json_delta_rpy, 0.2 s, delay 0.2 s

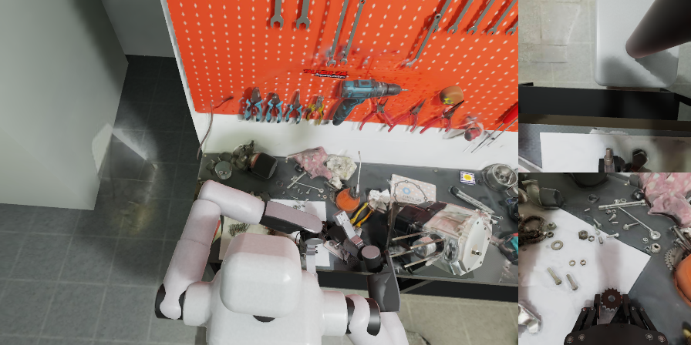R 373 -236 14, 64 47 -61, 60 -80 0, 31. L 251 -150 14, 1 -6 -100, -7 100 -6, 12. Camera -95 19 1207, 51 2 -86, 7 -100 1

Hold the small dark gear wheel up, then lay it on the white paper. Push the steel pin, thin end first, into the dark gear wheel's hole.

{"right": {"position": {"x": -1.0, "y": 15.4, "z": 6.1}, "rotation": {"roll": 1.6, "pitch": -1.0, "yaw": 3.2}, "grip": 0.00}, "left": {"position": {"x": 24.2, "y": 9.1, "z": 9.1}, "rotation": {"roll": -3.1, "pitch": -3.6, "yaw": -5.2}, "grip": 0.00}}
